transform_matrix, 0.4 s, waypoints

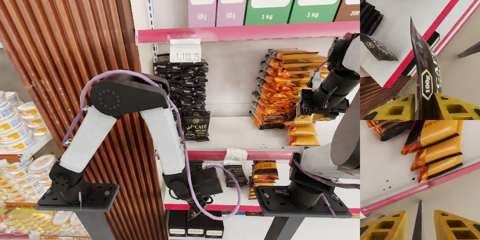R 176 -393 548, 47 -17 -87, -35 -94 0, 26. L 89 -48 261, 45 -26 -86, -73 -66 -18, 17. Camera -271 -15 801, 86 6 -50, 5 -100 -4
right matrix: 0.811 -0.346 0.472 0.176 -0.301 -0.938 -0.171 -0.393 0.502 -0.003 -0.865 0.548; gripper: 0.026
left matrix: 0.516 -0.729 0.449 0.089 -0.707 -0.659 -0.258 -0.048 0.484 -0.184 -0.855 0.261; gripper: 0.017

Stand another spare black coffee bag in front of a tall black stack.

right matrix: 0.811 -0.345 0.473 0.176 -0.300 -0.939 -0.171 -0.393 0.503 -0.003 -0.865 0.548
left matrix: 0.161 -0.982 0.102 0.102 -0.782 -0.190 -0.593 -0.035 0.602 0.015 -0.798 0.425; gripper: 0.000
